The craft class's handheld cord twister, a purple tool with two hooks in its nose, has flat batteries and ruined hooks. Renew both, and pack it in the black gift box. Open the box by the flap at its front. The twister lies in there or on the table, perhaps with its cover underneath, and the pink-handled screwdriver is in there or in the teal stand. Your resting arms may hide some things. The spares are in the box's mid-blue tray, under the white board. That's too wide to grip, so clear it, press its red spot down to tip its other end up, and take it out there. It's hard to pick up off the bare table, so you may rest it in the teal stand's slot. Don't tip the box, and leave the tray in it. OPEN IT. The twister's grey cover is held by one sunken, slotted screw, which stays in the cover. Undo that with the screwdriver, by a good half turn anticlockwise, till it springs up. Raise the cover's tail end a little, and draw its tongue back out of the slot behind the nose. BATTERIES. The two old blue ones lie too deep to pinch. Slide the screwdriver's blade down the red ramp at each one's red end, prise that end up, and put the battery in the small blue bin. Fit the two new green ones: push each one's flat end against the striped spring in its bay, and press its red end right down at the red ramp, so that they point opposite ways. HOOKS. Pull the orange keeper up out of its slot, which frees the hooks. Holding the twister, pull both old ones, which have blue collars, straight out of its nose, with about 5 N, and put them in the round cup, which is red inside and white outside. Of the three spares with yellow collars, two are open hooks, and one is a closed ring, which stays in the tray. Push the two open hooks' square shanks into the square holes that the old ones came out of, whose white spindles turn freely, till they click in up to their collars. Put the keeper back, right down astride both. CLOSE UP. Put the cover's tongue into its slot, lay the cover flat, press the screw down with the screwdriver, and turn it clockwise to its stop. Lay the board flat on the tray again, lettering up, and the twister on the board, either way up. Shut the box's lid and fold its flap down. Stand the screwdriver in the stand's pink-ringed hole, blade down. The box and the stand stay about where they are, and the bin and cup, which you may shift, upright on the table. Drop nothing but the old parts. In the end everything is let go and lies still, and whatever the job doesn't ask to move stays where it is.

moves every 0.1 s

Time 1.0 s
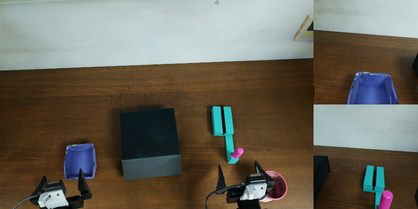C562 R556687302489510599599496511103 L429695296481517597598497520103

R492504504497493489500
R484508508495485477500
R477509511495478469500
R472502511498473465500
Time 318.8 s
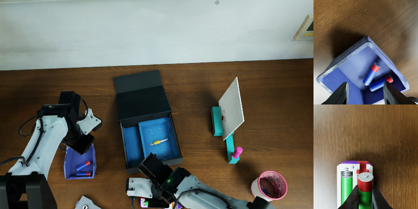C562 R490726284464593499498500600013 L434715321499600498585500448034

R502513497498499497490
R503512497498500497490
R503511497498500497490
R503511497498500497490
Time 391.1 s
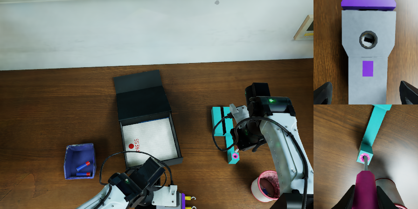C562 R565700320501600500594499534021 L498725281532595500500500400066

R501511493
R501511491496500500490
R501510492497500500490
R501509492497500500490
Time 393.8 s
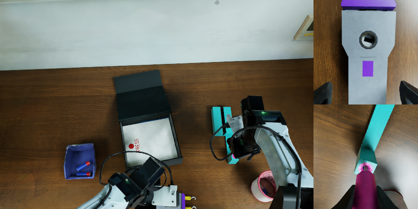C562 R566713318501600500594499534021 L498725281532595500500500400066

R500508500
R500508500
R499508500
R499507500
R499506500
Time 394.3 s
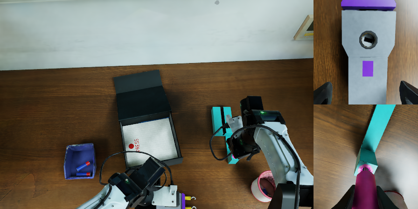C562 R566714318501600499594499534021 L498725281532595500500500400066

R500503500
hold
hold
hold
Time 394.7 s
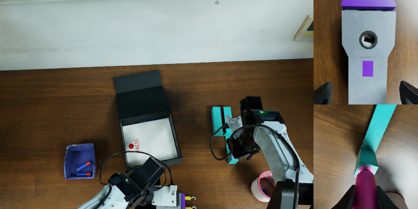C562 R566715318501600498594500534021 L498725281532595500500500400066

R500500500500500500520 L505509499500501500500
R500500500500500500520 L509519498500503500500
R500500500500500500514 L506518496499503501500
L500510496
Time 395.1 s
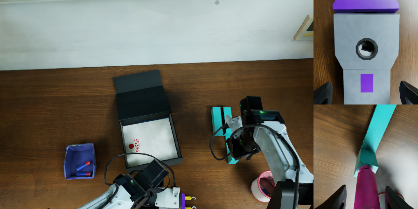C562 R566715318501600498594500534040 L501730280532595499498500400066

R500493504502500500500
R500486509505500500500
R500477509506500500500
R500470509506500500500
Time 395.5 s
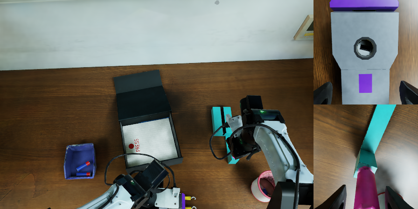C562 R566715318501600499594499534040 L500730280532595499498500400066

R500468508506500500500
R500468507506500499500
R500470506506500499500
R500474506506500499500
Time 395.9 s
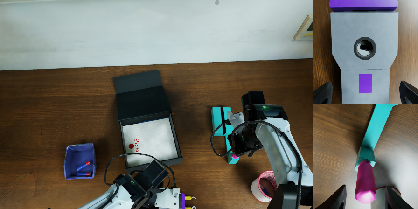C562 R566710319501600498594500534040 L500730280532595499497500400066

R500476504505500499500
R500476502504500500500
R500475501503500500500
R500475501502500500500
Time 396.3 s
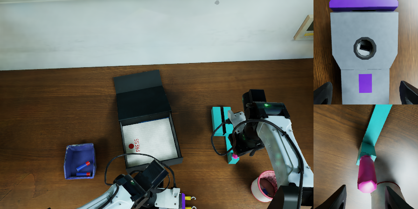C562 R565707318501600496594501534040 L500730280532595499497500400066

R500477501
R500481503504500499500
R500485503504500499500
R500485504504500499500
